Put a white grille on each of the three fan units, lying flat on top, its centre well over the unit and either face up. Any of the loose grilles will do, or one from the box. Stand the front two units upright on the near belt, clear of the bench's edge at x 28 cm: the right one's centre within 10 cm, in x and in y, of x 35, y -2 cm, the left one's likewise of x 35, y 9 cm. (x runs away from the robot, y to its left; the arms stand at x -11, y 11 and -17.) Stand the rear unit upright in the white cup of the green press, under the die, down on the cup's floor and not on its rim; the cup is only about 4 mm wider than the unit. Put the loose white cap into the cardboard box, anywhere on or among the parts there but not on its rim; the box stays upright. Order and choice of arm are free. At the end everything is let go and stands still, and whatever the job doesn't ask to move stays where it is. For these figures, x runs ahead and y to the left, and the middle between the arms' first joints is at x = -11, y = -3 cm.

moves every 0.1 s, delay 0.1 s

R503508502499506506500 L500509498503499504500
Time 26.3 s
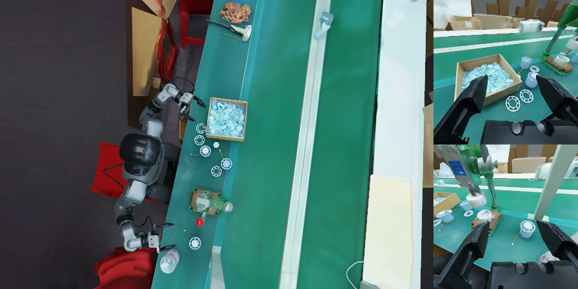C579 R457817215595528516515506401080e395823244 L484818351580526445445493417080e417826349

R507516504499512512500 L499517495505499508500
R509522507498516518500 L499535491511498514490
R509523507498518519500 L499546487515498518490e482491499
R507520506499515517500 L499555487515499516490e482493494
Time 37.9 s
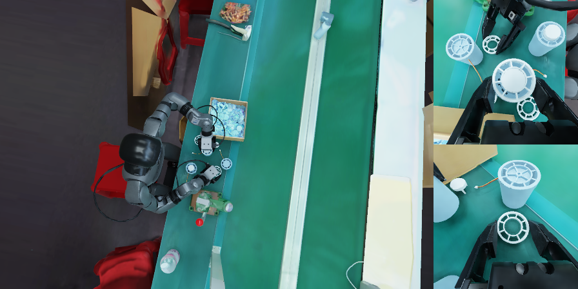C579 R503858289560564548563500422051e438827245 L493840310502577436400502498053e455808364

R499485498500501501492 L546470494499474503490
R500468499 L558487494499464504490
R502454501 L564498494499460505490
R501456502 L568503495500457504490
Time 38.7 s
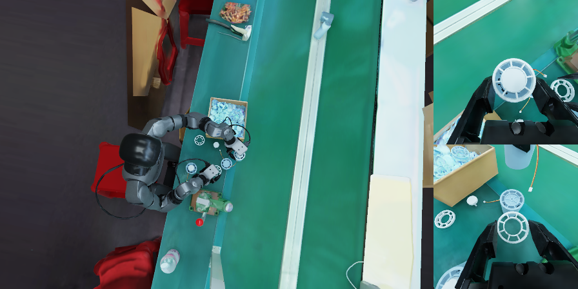C579 R503843288559566547562500421051e444825246 L535831303547576455434497425053e478807339

R501495503 L540529502503479501490
R501495503 L528539502503489499490
R501495503 L522541499502496498490
R501496502 L515532497502500496490
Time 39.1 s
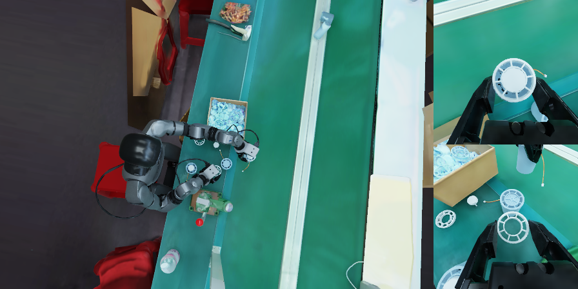C579 R503842288559565547562500422051e444824246 L546845304552578466450496414053e480807328

R501497501 L509526496502502497490
R501498501 L507514494501503496490
L504512495501502497490
L504503493501502497490
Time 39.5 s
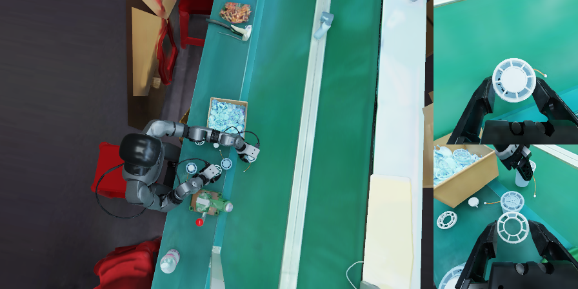C579 R503842288560565548562500422051e444824246 L547855305552578467451496413053e480808326

L504497492501503497490
L502496494502503498524
L502496494502503498524
L502495493502503498517
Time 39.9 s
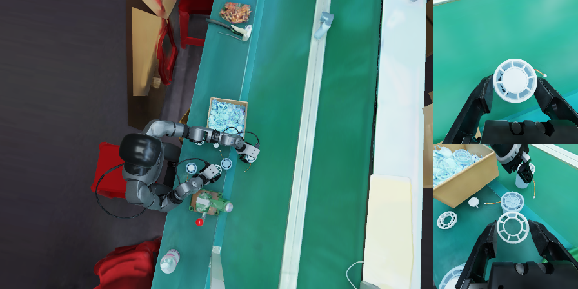C579 R503841289560565548562500422051e445824246 L547856305553578467451497413073e480808326

Re502498496 L502494493502503498500
Re502498496 L502495494502502498500
L502495496
R499502499 L502496498
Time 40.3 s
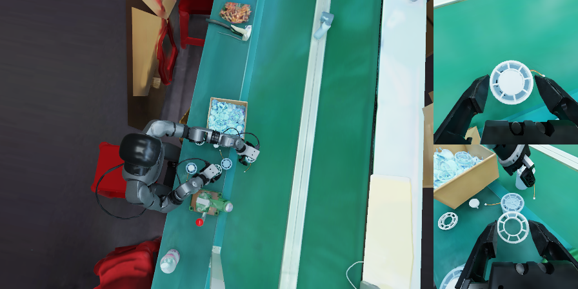C579 R503841289560564548562501422051e445824246 L547855303554578467449499414075e480808325

R499502499 L501498500
hold
hold
hold
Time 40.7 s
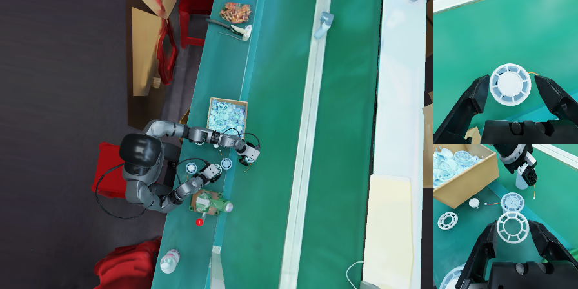C579 R503841289560564548562500422051e445824246 L548854303554577467448499414075e480807325

hold
hold
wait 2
R509500506
R518500513
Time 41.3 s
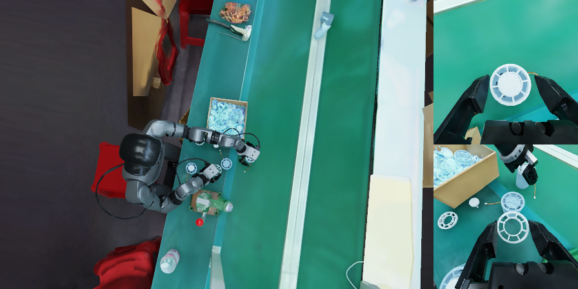C579 R504842289559565548562501422051e446823247 L548854303554577467448499414075e480807325

R528500519
R534500522
R529506517
R522510513
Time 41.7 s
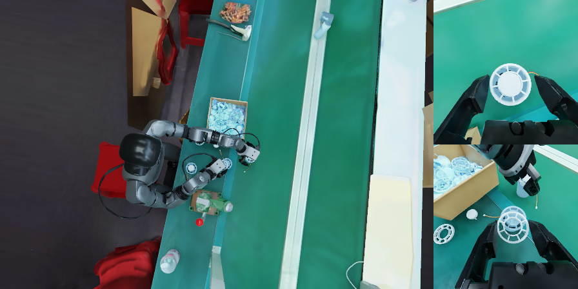C579 R514842296559564548563501422051e452820251 L548854303554577467448499414075e480807325

R512508506
R507502504
R503497502499499499516
R502495502500499499516
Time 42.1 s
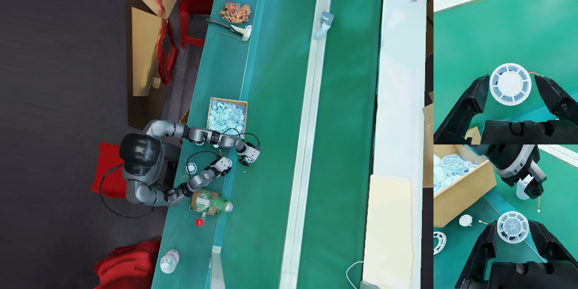C579 R516845297559565547562501421054e454819253 L548854303554577467448499414075e480808326

R502495502500499499511 L498485501
R501497502 L495471502
R496496496499507499500 L486455504499501500500
R490497491499514499500 L477448505498502499500
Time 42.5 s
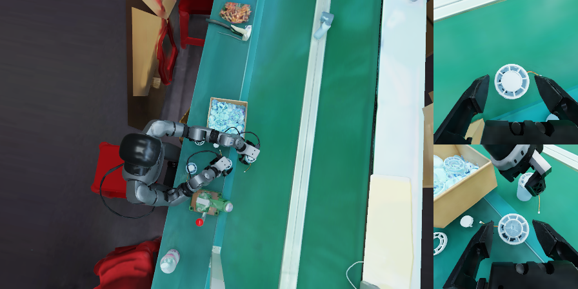C579 R516844298559565547561501421065e453820253 L547847305555577468449501414075e479809329

R472495487500508499500 L466457507497503498500
R459493483500498499500 L459468508496503497500
R447491487500480498500 L464482507496503498500
R439492497501466499500 L472487506496502497500
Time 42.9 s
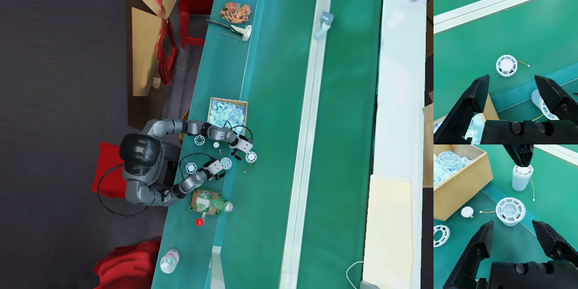C579 R505843291561565545559500419065e446823248 L535835309556575465446501416075e475812338

R434493502501457500500 L472493507496503497500
R430493507503455501500 L466496509495503497500
R428493504504455501500 L450495509493506497496
R428494501504456501500 L438493512492507495500
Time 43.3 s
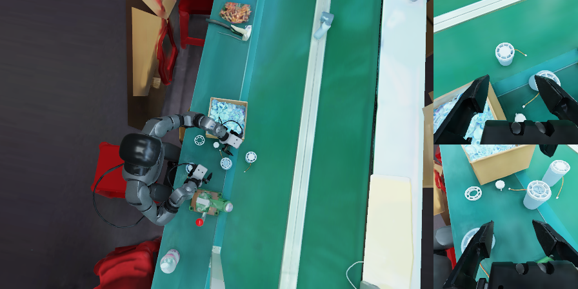C579 R483842289533566567590499457065e438818229 L523836314557573463444501417074e465816349

R435494491508466500500 L435490517492506492495
R444496481512477499500 L439486517491506491500
R460497469515493497500 L447484517492505490500
R477495465516503493500 L453484518493504490500
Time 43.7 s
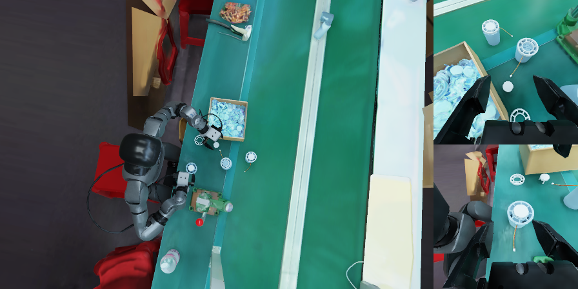C579 R461842283508559581599505486065e422809218 L498837321556568453438497422070e442817361

R491496458517515491500 L458487518494503489500e414475512
R498497453518521490500 L462489520496502488500e413469499
R500500444519528489500 L474504515497502489500
R500500437520532488500 L486519511499502490500
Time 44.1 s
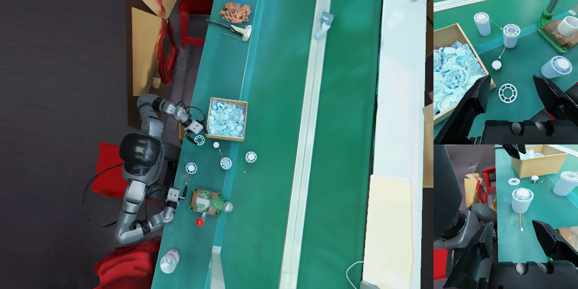C579 R456844268531540587594503465065e404804219 L483836326560560447436496423070e417811364

R499501436519532487500 L494538506501502495500
R497503437516531487500 L495552506
R495504449511524490500 L495548504
R493504460507518494500 L494541504
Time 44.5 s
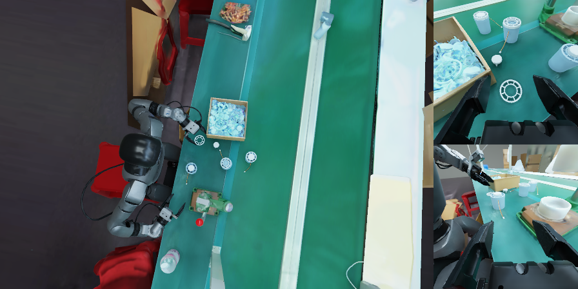C579 R457844250563513576577501436065e396809225 L483849327563556446434500424070e409812359

R494503476503510498500 L493524504
R496502486501506500500 L494513504
R496502493499503501500 L494505504
R496501494499503501500 L495504505
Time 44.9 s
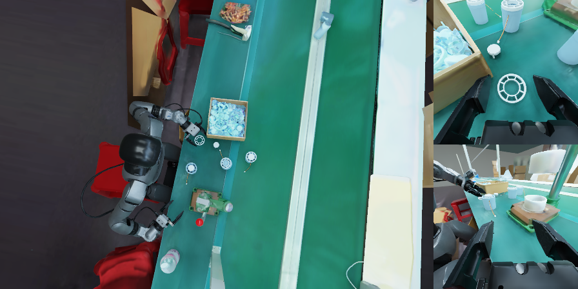C579 R456844246569509572573500431065e396812228 L483854327562556445434500425070e409814358

R496501495 L495504505
R496502495 L495504505
R497502496 L496503504
R498501497 L498502503
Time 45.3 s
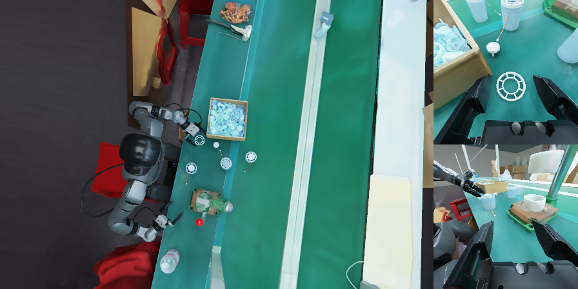C579 R455845245570509571572500430065e395812228 L482855327562557446434499425070e409814358

R498501498 L499501502
hold
hold
hold
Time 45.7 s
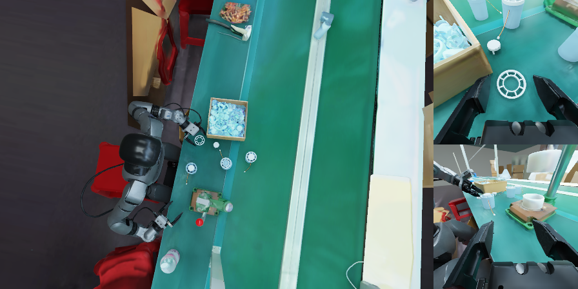C579 R455845244570510571571500429065e395812228 L482855328562558446435499424070e409814357

hold
L499505501
L499511501
L498514500
L498513498
L499507498500501500491
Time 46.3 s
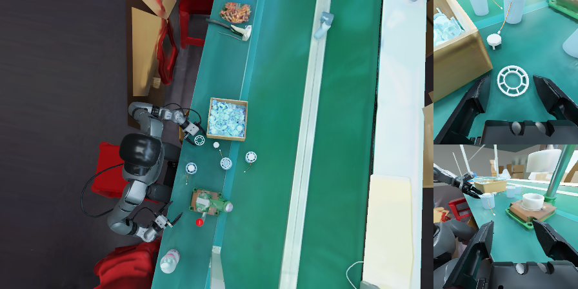C579 R455845244570510571571500429065e395812228 L481859328562558447435499424070e409814357

L500503498500501500491
L499503500500500501475
L499503500500500501480
L499503500500500501488
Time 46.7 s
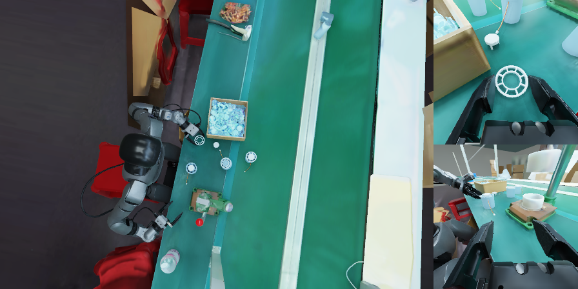C579 R455845244570510571571500429065e395812228 L481859328562557446434500425052e409815356

L499503500500500501491
L498490498500500501491
L497477496501500501491
L496458489500505500490
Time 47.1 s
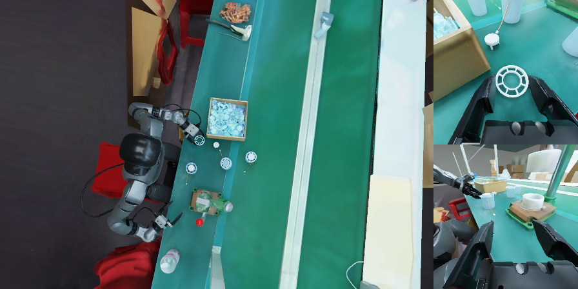C579 R455845244570510571571500429065e395812228 L480858328560560447435499424051e409813358

L500443480498511498490
L498453474498521498490
L494468471498529499490
L493484471498535499490
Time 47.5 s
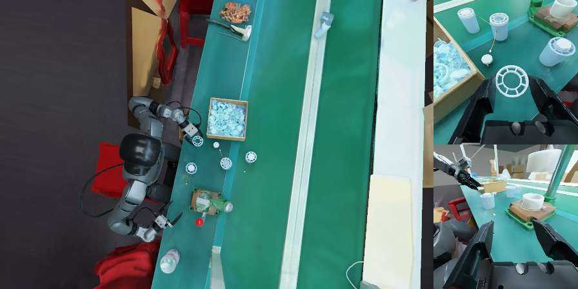C579 R455845244570510571571500429065e395812228 L479843321549559436421500439052e413809363

L492491471498538499490
L491496471497540500490
L490498471498541500490
L490499475499538500490
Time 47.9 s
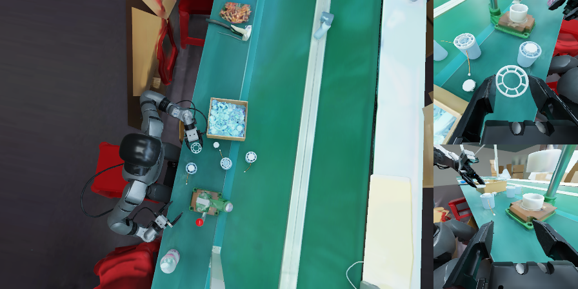C579 R455845244570510571571500429065e395812228 L477841311515558420402499482052e427809368

L489500478499534501490
L491501484499525501490
L493501489500518501490
L495500495500510500490
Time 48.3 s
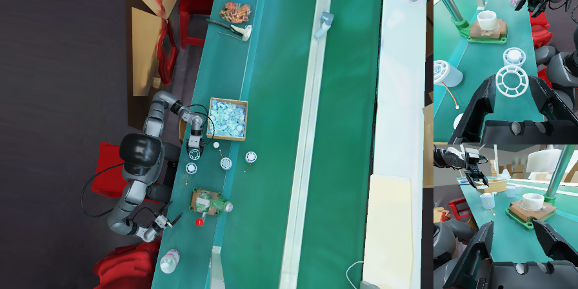C579 R455845244570510571571500429065e395812228 L474842304487557419401498514052e440810368

L499497498500506499490
L501496499499503498490
L503495499499502498490
L503495499
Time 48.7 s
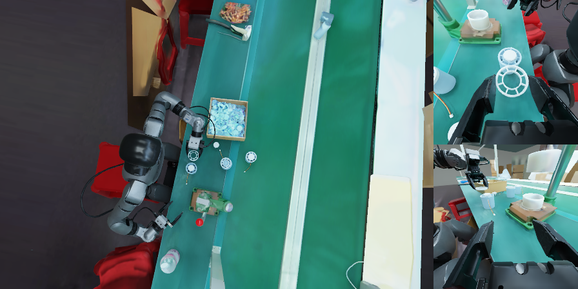C579 R455845244570510571571500429065e395812228 L473842304483557420402496518052e442811368

L503495499
L502496500
L502497500
L502498500
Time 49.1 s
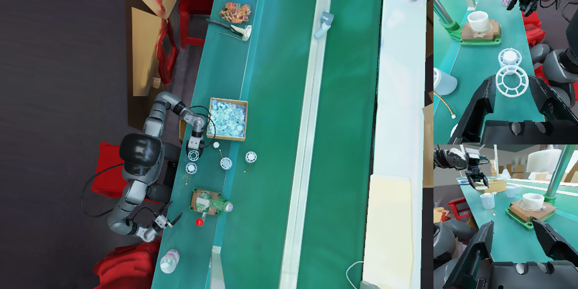C579 R455845244570510571571500429065e395812228 L474841304484557420402499519052e442811368

hold
hold
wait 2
L497500489
L495501478
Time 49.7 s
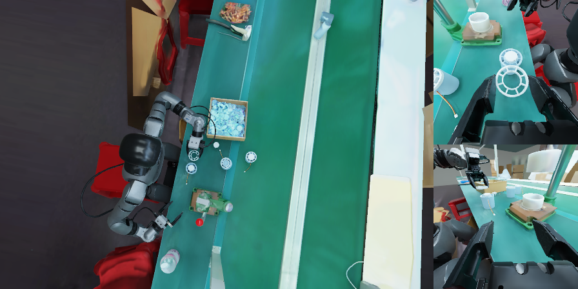C579 R455845244570510571571500429065e395812228 L474841303484557420402499519052e443811367

L490503466
L488507461
L488512468
L490515476
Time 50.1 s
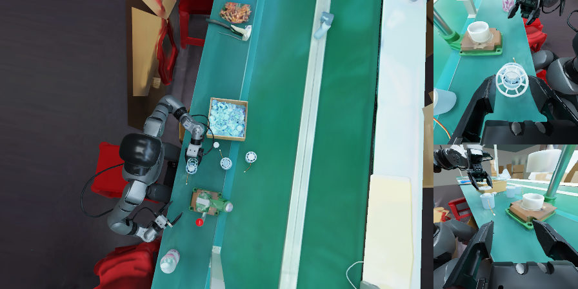C579 R455845244570510571571500429065e395812228 L472841291484556419402500519052e447815364

L493513488
L496507494
L498504499501500500525
L499501498500500500525
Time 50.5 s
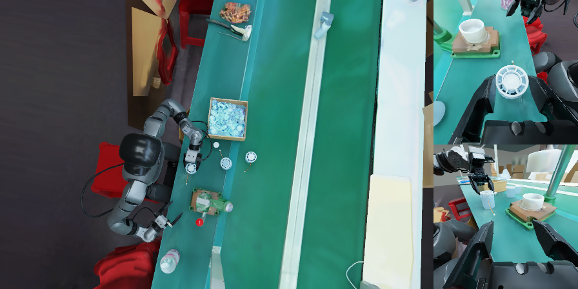C579 R455845244570510571571500429065e395812228 L470844289483557420402498519057e448817361

L499501499500500500518
L499501499
L498506499502506499500
L498510500503512499500
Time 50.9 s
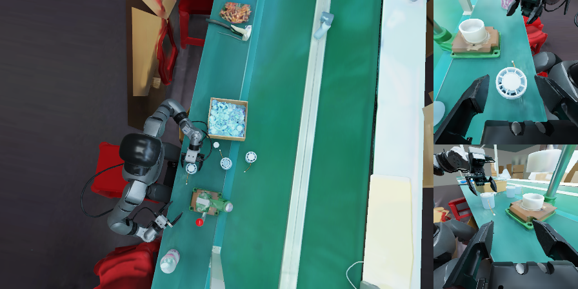C579 R455845244570510571571500429065e395812228 L470845288483558420402499520075e450818360

L498516501505521498500
L497520502506526498500
L496519502505522499500
L495515503504517500500
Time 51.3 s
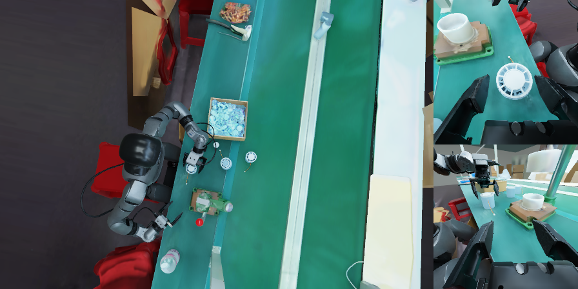C579 R455845244570510571571500429065e395812228 L470850288465562430410500544075e455818358

L497508502502509500500
L499503500501504499500
hold
hold
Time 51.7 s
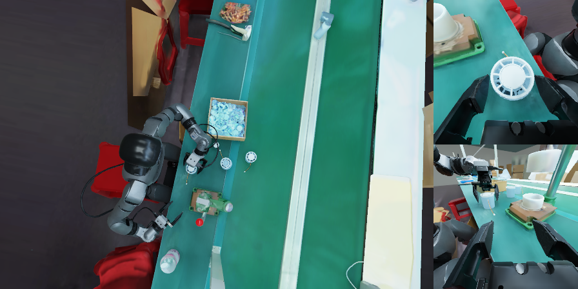C579 R455845244570510571571500429065e395812228 L469852289460564434414499551075e457818356

L500498499
L500498499
hold
hold
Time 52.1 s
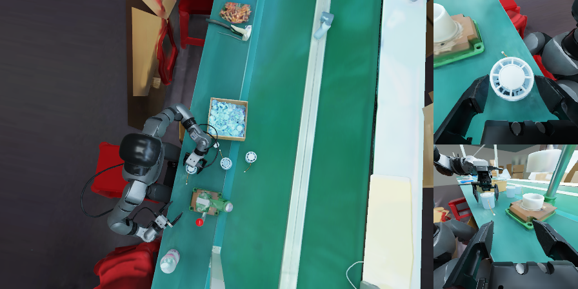C579 R455845244570510571571500429065e395812228 L469852289460564434414499551075e457818356

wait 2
L502499499500500500491
L502499499500500500491
L502499499500500500471
L501500500500500500475
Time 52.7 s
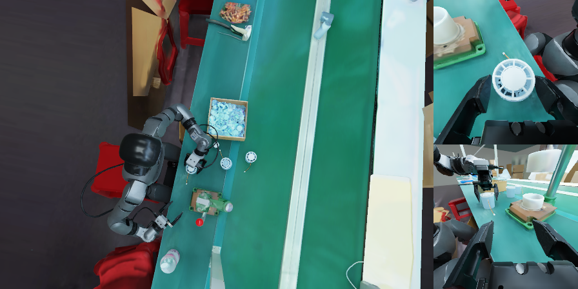C579 R455845244570510571571500429065e395812228 L469852288460564434414499551058e458818355

L501500500500500500485
L501500500500500500491
L503488499500500500491
L505476499500500500491
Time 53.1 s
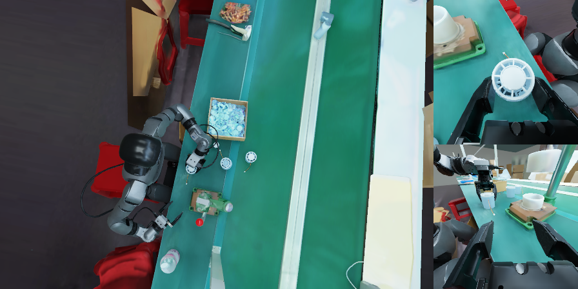C579 R455845244570510571571500429065e395812228 L470851288460565435414499551053e459817355

L513458497500495501490
L520449495499491501490
L533457492499481502490
L541470491500473502490
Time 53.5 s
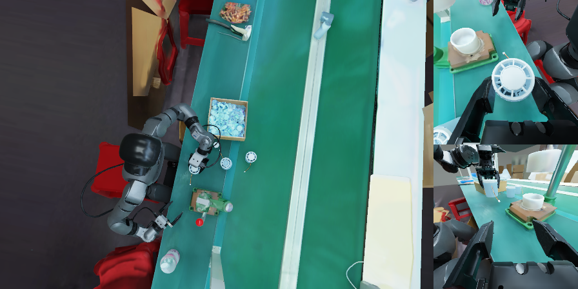C579 R455845244570510571571500429065e395812228 L477836286467564431410501544053e464815354

L552485489500463502490
L558491488500459502490
L562496489500457502490
L564497491501456501490
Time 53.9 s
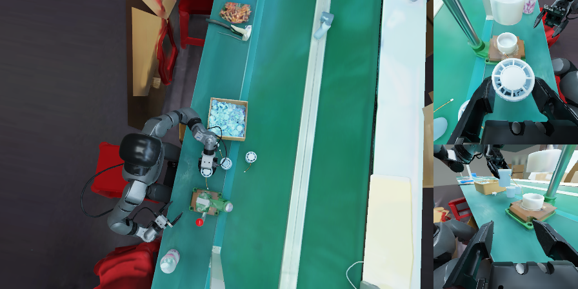C579 R455845244570510571571500429065e395812228 L495832281499563423400499501053e469815346

L565499493502455501490
L566499495502454500490
L566499496503455501490
L566499498503455500490
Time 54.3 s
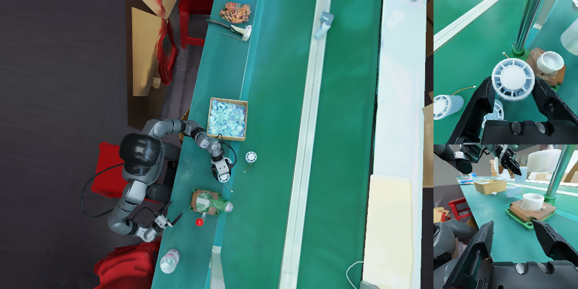C579 R455845244570510571571500429065e395812228 L516830275536563431413497452053e473817330

L560502499503459500490
L553505500503464500490
L544519501504473499490
L538530500503481498490
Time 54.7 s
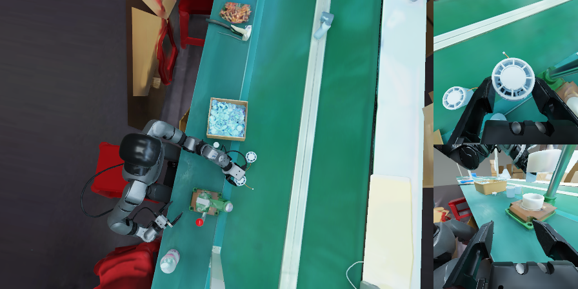C579 R455845244570510571571500429065e395812228 L534833273559566453441496419053e474815314

L528540499503490497490
L521540496502497496490
L513529495501501496490
L507523495501502496490
